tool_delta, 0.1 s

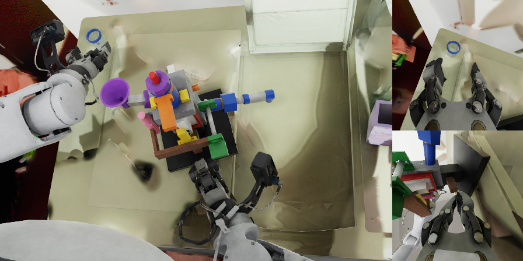R -177 794 223, -41 30 86, 13 95 -27, 0. L -425 792 502, -1 57 82, 96 -23 17, 60. Camera 847, -21 92 34, 97 23 0

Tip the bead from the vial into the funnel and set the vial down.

R501499501500500500500 L499496513503509510501
